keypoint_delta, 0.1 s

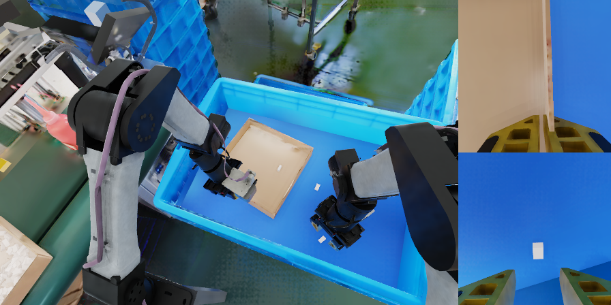R 121 696 128, -22 96 -17, 58 -1 -81, 33. L -89 706 249, 37 89 -27, -57 -1 -82, 2. Camera 744, -14 87 46, 99 16 0

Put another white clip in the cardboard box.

R499501500498500503504500496 L500500500503500504498500496
